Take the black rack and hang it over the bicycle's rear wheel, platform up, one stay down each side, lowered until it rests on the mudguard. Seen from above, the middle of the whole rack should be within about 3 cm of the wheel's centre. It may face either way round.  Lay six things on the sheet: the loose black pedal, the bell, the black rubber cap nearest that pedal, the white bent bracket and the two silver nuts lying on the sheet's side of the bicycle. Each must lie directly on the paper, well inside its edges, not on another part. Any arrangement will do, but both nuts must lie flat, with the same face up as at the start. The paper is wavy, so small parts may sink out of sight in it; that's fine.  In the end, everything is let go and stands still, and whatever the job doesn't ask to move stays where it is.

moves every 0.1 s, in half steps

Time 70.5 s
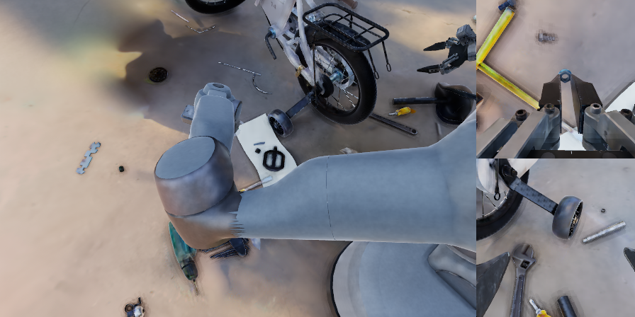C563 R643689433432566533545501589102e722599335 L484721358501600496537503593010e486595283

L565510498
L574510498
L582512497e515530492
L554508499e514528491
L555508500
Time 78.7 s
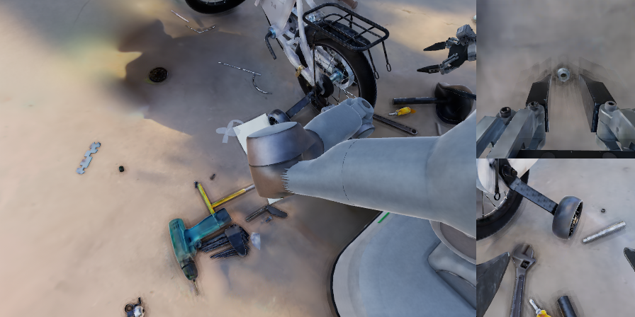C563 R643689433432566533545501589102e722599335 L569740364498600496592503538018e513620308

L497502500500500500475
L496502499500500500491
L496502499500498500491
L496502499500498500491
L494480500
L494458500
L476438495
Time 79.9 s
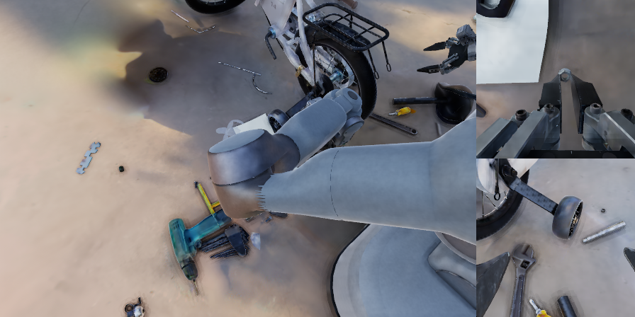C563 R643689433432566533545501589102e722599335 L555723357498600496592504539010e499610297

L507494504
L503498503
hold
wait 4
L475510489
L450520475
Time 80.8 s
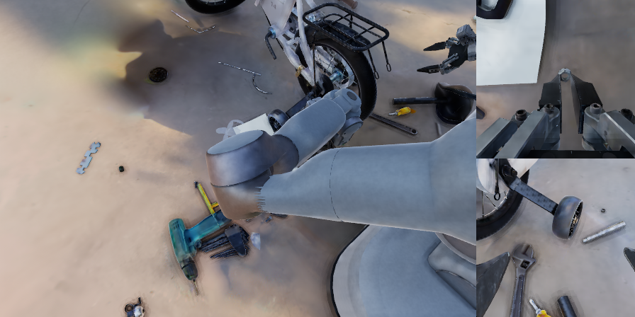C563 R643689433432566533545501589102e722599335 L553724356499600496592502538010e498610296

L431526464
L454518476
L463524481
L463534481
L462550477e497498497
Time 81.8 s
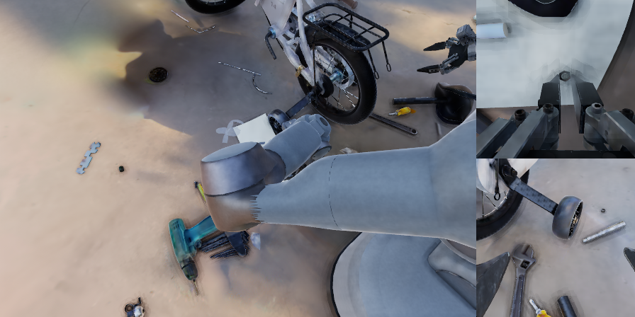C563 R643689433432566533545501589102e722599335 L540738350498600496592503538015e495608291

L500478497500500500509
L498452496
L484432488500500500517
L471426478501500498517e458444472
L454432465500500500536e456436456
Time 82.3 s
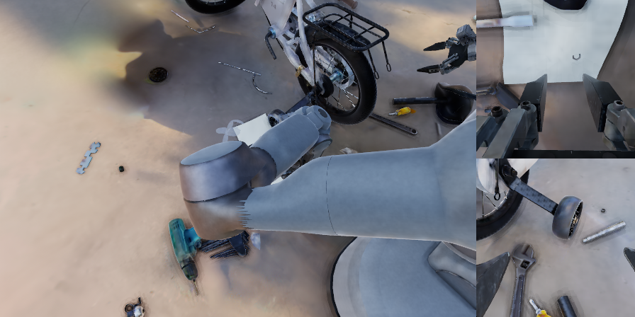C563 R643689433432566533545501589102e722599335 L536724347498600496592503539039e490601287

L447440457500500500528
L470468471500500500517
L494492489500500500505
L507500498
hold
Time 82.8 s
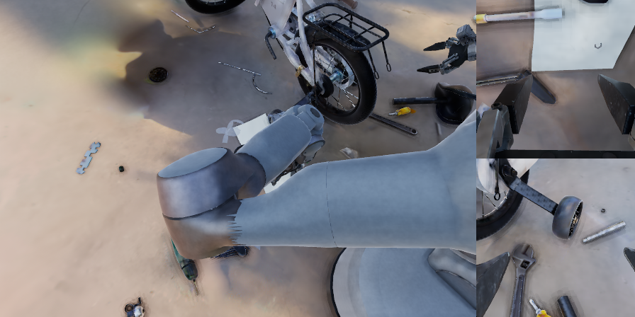C563 R643689433432566533545501589102e722599335 L530719342498600496592504539061e485594279

hold
L501502496
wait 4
L477482480502490501500
L455464461502480504500
L437450453502474504500
L440444456505474504500
L445454463503478505500
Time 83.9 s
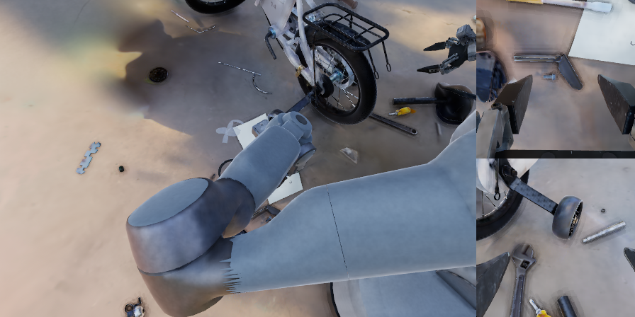C563 R643689433432566533545501589102e722599335 L518709331495600496583506556061e482586264

L460466470502484504500
L461472474503484503500
L457474470503482503500
L457478470502482504500
L458480472502482504500
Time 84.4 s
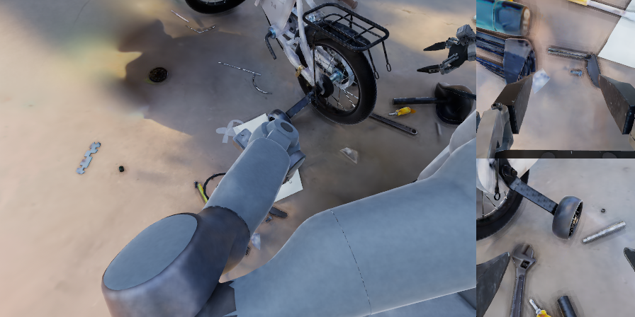C563 R643689433432566533545501589102e722599335 L507703322493600496573508568061e483579252

L455484469503482503500
L454488468505482504500
L454492468503482505500
L457494468502484504500
L455500466502484504500
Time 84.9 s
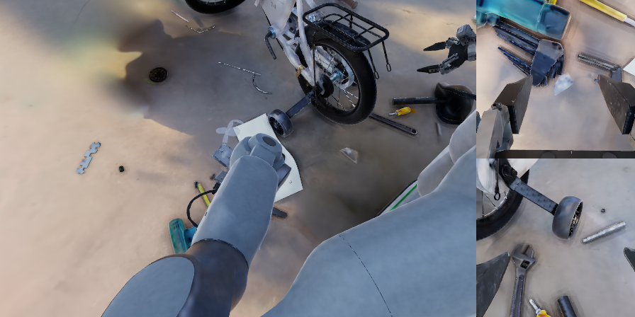C563 R643689433432566533545501589102e722599335 L496701313490599497561508579061e485574241

L452504464502482504500
L448510460502480504500
L442514457502478504500
L440516453502478504500
L457510468500486503500
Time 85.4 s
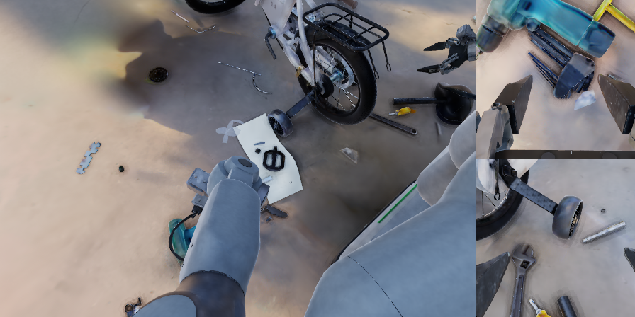C563 R643689433432566533545501589102e722599335 L484704303488599497546509588061e488570234

L458512466500486503500
L451516462502482504500
L438520449500478506500
L458514466500486503500
L459514465500486503500
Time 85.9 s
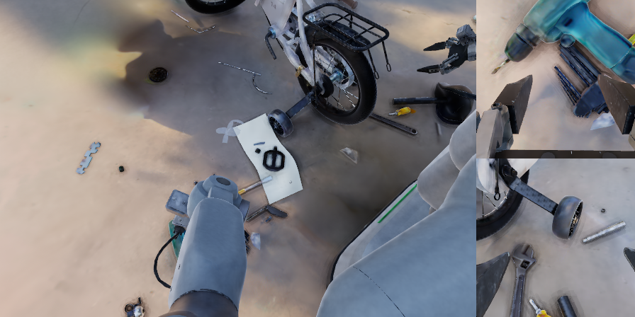C563 R643689433432566533545501589102e722599335 L473707295486599496533508594061e489569231

L450518460502482504500
L440520448500478506500
L458514463500486503500
L456514465500486503500
L450518460500482503500
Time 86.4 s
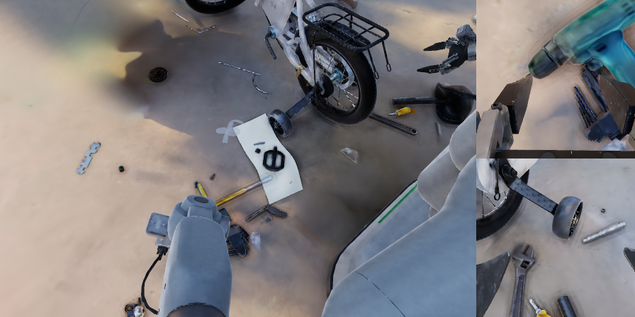C563 R643689433432566533545501589102e722599335 L462712286484599495518507598061e490568229

L438518449500478506500
L456512465500486506500
L458512463499486504500
L450518460500482503500
L438520449500480506500
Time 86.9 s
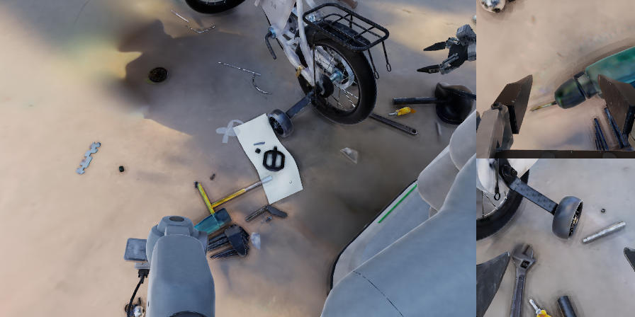C563 R643689433432566533545501589102e722599335 L451716276482598494502507600061e490569229

L456512465502486504500
L459512465500486503500
L450516460502482504500
L438518452500480506500
L456512465499486504500
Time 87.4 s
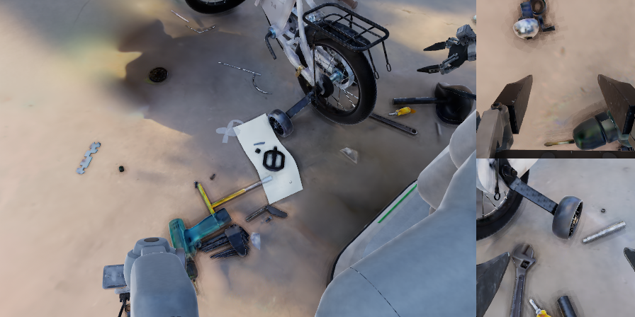C563 R643689433432566533545501589102e722599335 L439720266480598491487506599061e489572231

L458512469500486503500
L455514469502484504500
L451512462500486506500
L461510469500488503500
L470508477500490503500
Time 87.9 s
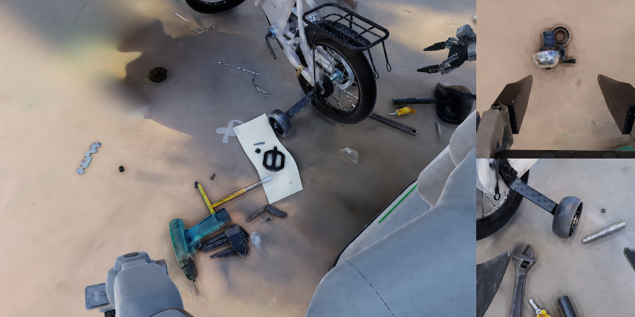C563 R643689433432566533545501589102e722599335 L431723258479597490475505597061e489575233

L475506483500492503500
L479506487502494501500e507516495
L482504490e507516492
L485502487500494503500
L486502488
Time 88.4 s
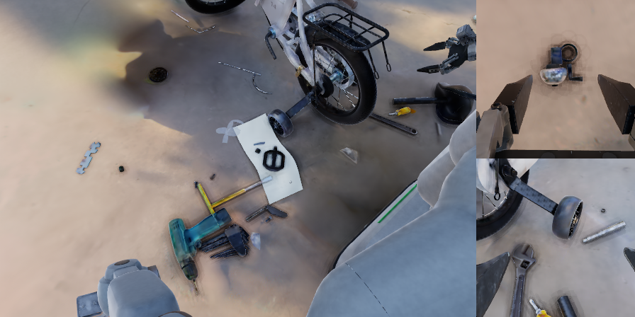C563 R643689433432566533545501589102e722599335 L426724255478597489470504595061e489577233

L487504494500496500500
L485504493500496500500
L488502495
L494500498e507508492
Le507506492
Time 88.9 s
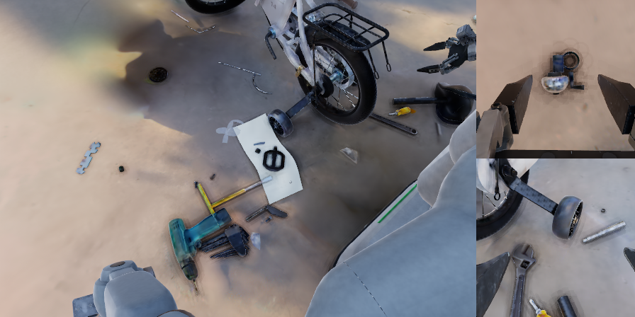C563 R643689433432566533545501589102e722599335 L425725254478597489469504595061e490579234

hold
hold
hold
hold
hold
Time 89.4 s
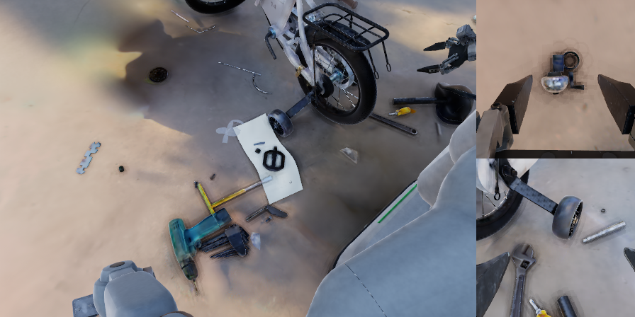C563 R643689433432566533545501589102e722599335 L425725254478597489468504595061e490580234

hold
hold
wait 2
L498522499500496500500
L493544499500492500500
L492550501500494500500
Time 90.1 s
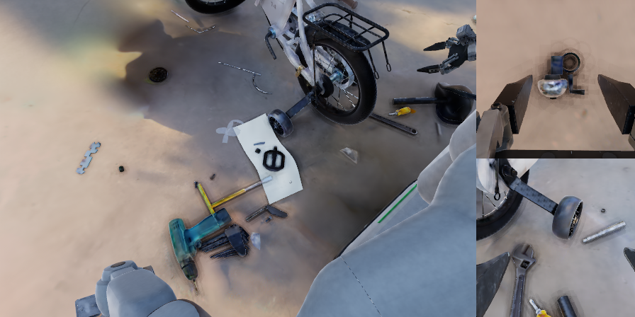C563 R643689433432566533545501589102e722599335 L424731255479597488466504594061e490584236

L485546495
L487534491e512544513
L491524492e516538503
L492522493
L493522496
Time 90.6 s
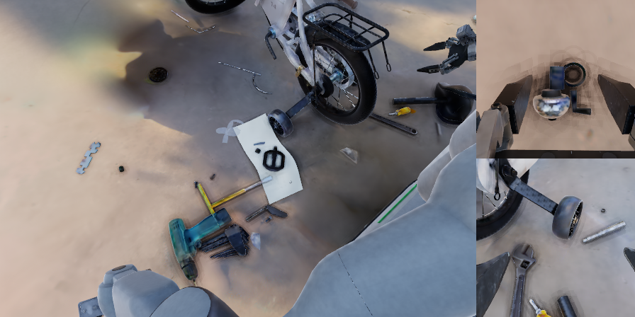C563 R643689433432566533545501589102e722599335 L422738253479597488465504594061e492593240

L496512499500498500460
L497504500500498500460
L500500500502498501460
L502502501502500501467
L502502504500500500467
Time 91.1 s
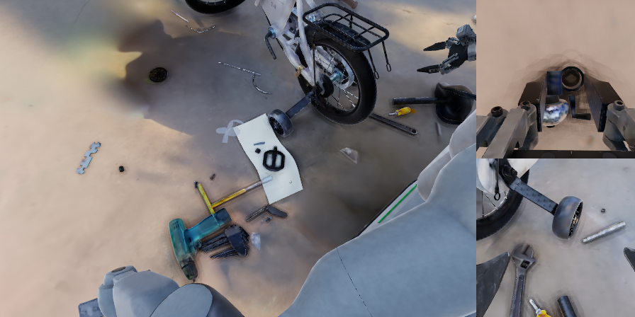C563 R643689433432566533545501589102e722599335 L421739253478597488464503593034e492594241

L502502504500500500467
L503478505
L505454507
L513438530
L528436559e505458457
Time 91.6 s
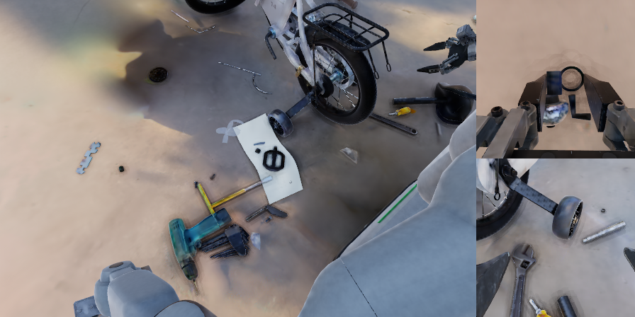C563 R643689433432566533545501589102e722599335 L423730254478596486463505593034e491587236

L546444585e507468464
L549448584
L548448579
L544446581
L543444582
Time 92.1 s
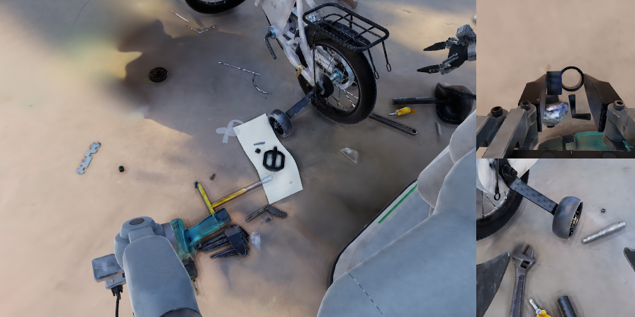C563 R643689433432566533545501589102e722599335 L434716273478597487463505593034e492580230

L544444581
L526466552
L507488522
L497498497
L497498497
L497498497
L497498497
L497498497
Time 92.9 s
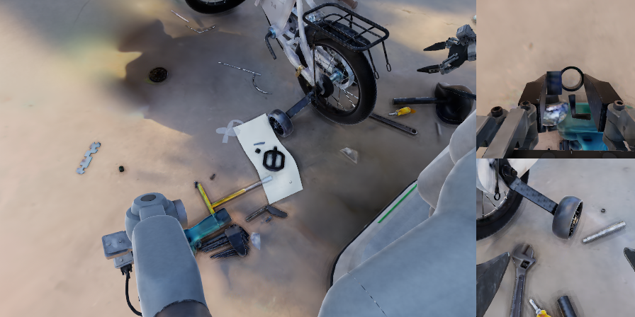C563 R643689433432566533545501589102e722599335 L439711281478597488464503593034e491578230

hold
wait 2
L515502526500510500490
L529504552500520500490
L545510573503524497490
L535508551503516497490
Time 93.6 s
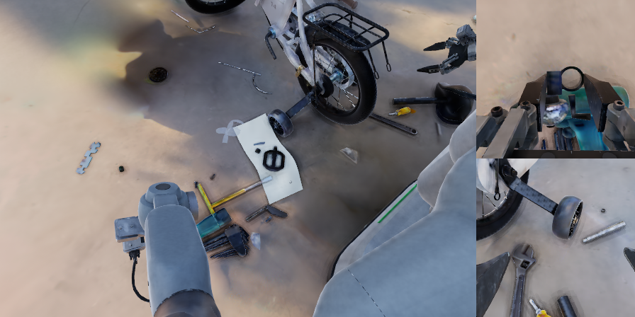C563 R643689433432566533545501589102e722599335 L443712290477597491475503597034e491580232

L530506545501516498490
L534506556500522500490
L548508573500524497490
L535506551500516497490
L531506550501516498490
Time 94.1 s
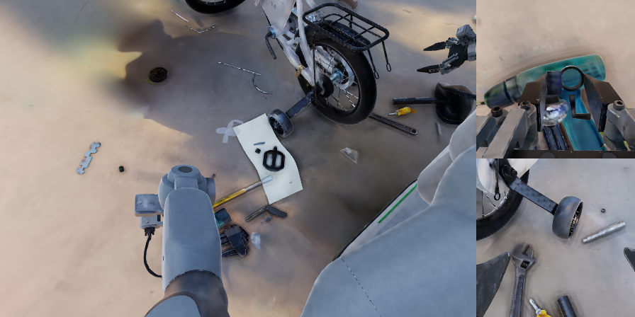C563 R643689433432566533545501589102e722599335 L450713302476597494490504599034e490584236

L534508556500522500490
L546510572501526498490
L535506549501516498490
L532504546501516498490
L535506557501522498490
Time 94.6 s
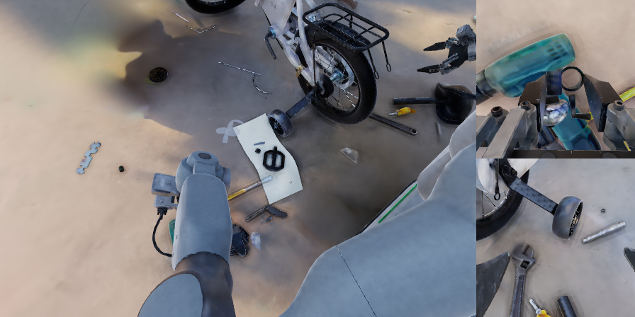C563 R643689433432566533545501589102e722599335 L457715315475597498508504600034e489588242

L546510572501524498490
L532506549501516498490
L532506546501518498490
L534508556500522500490
L545510571500524497490
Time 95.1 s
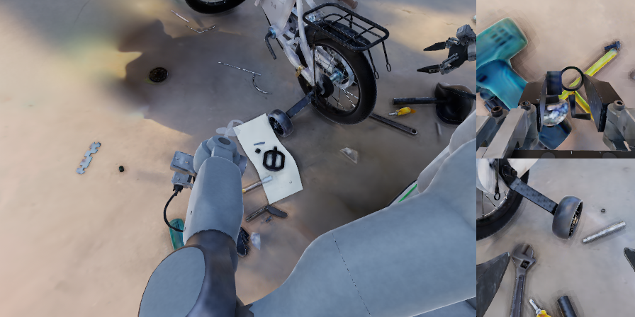C563 R643689433432566533545501589102e722599335 L466717329476597503527504596034e488593249

L529506546500516500490
L523506544500516500490
L534510553500520500490
L542508568501524498490
L530508545501516498490
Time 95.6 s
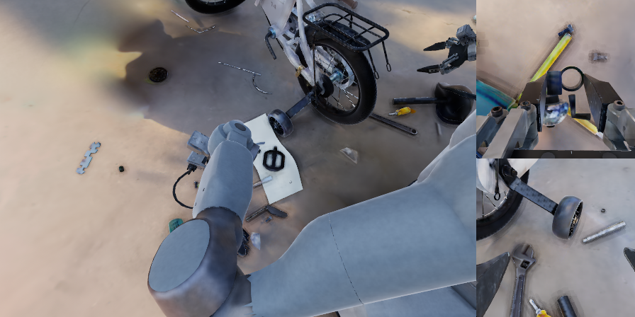C563 R643689433432566533545501589102e722599335 L474718342476597507543504590034e488598258

L524508545500514500490
L532510554500520500490
L542508568501524498490
L526506544500516500490
L524508545500516500490
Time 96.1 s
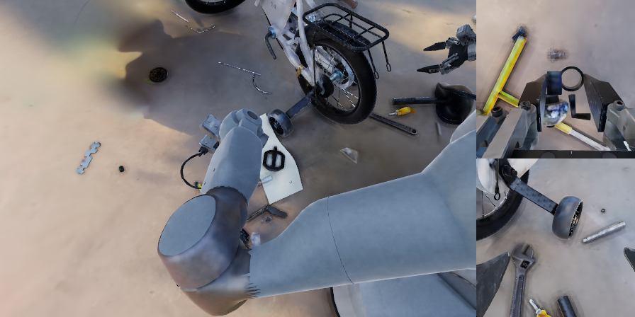C563 R643689433432566533545501589102e722599335 L481720355477597511556504583034e489601266

L532510554500522500490
L542510568501524498490
L527508545501516498490
L524508542500514500490
L529510552497520500490
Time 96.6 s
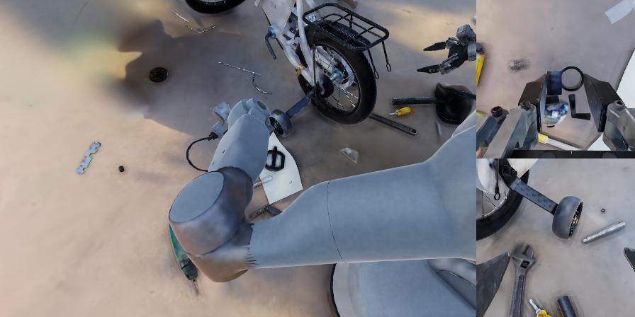C563 R643689433432566533545501589102e722599335 L488723368480597514570504572034e490604276

L543510569501524498490
L524506545501516498490
L523508538500516500490
L531510553500520500490
L546510566500524500490
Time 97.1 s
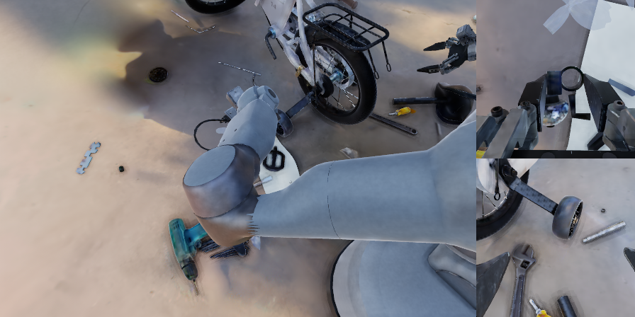C563 R643689433432566533545501589102e722599335 L497725382483597518582503558034e493606288

L526506544500516500490
L523508541500514500490e506490551
L526510552499520502490e510486564
L539508568500524500490
L523506544500516500490
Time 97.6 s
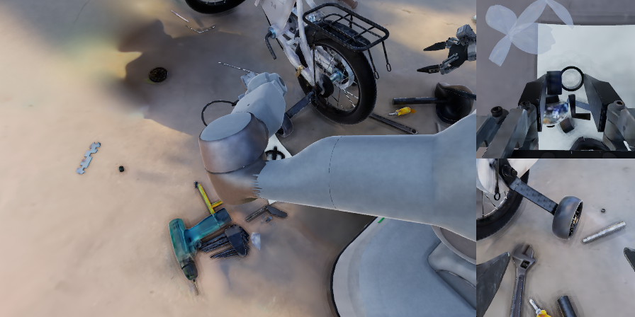C563 R643689433432566533545501589102e722599335 L505727395487597521590503543034e497605302

L515516532500512500490
L520526535500514500490e522494554
L522538532498512499490e530500557
L507548522499508502490
L496544505
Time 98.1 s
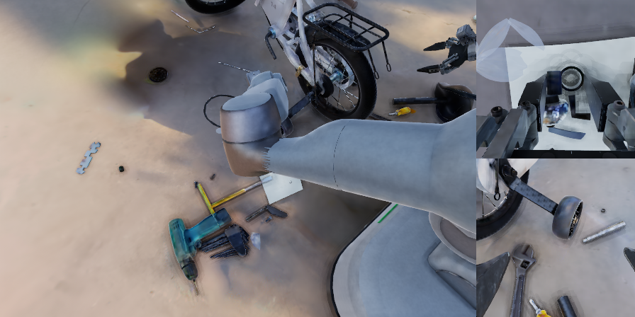C563 R643689433432566533545501589102e722599335 L509734403489597522594503534034e503606313

L501538496
L501518498500500500514
L504506498500500500512
L504472498500500500509e482476503
L506444500e466458497
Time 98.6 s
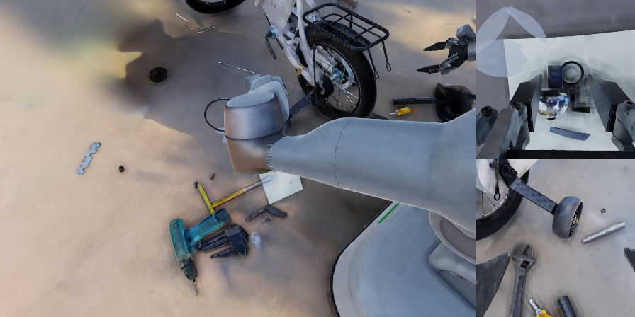C563 R643689433432566533545501589102e722599335 L508735402488597521593504535044e502605312

L495420490500504500512
L494414473501504498512
L488416455501502498523
L491418452500502497518
L489420451500504497526e450428451
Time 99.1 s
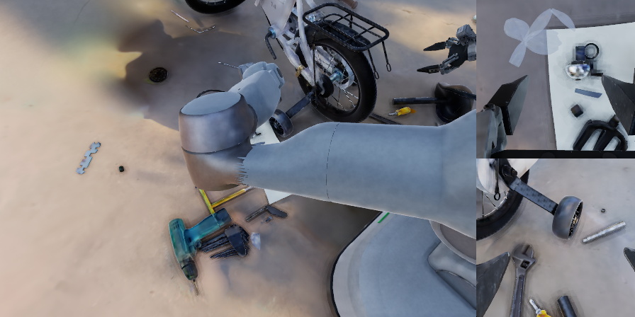C563 R643689433432566533545501589102e722599335 L502714392488597521593504535071e489592300

L485418453501504498519e454422452
L481420449501504498527
L483422446501502498518
L495454469500502500511
L510486495e496480499
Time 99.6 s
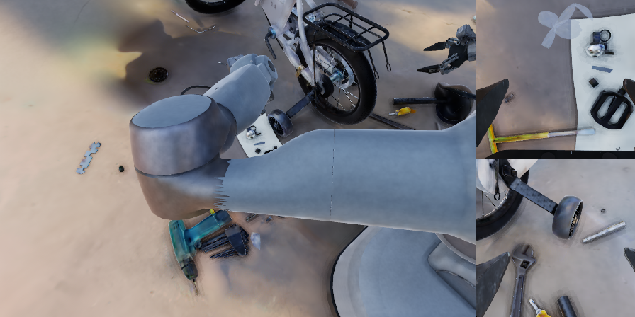C563 R643689433432566533545501589102e722599335 L496698381487597522594504535100e481578288

L513500501e499490510
L506500500
L507500501
L507500501
L506500500
L504500501
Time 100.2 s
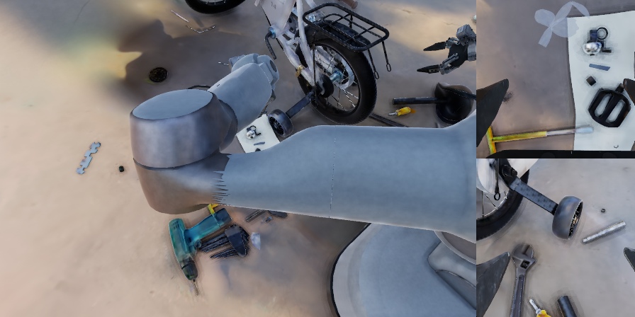C563 R643689433432566533545501589102e722599335 L497698381488597522594504534100e481577289

hold
hold
hold
hold
hold
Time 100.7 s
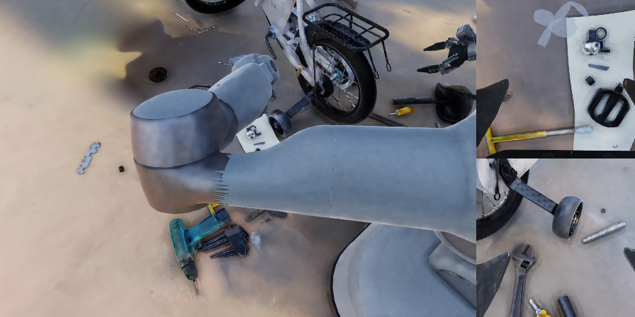C563 R643689433432566533545501589102e722599335 L497698381488597522594504534100e481577289

hold
hold
hold
hold
hold
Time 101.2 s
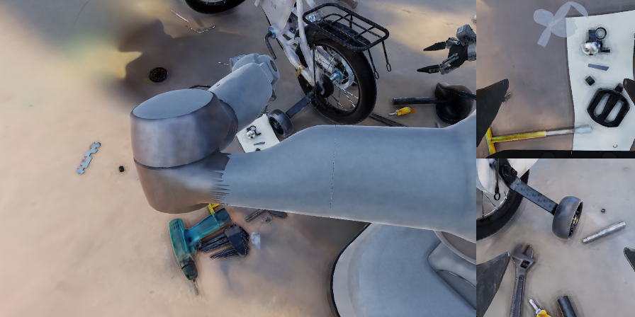C563 R643689433432566533545501589102e722599335 L498698381488597522594504534100e481577289

hold
hold
hold
hold
hold
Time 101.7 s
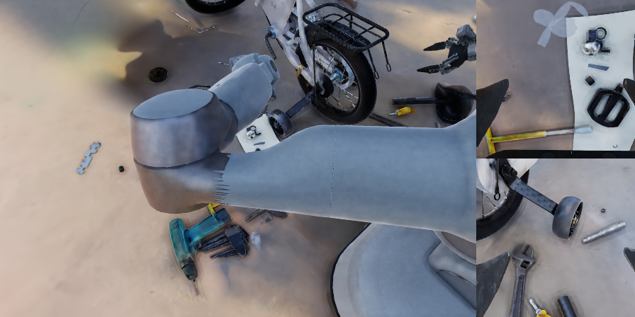C563 R643689433432566533545501589102e722599335 L498698381488597522594504534100e481577289

done
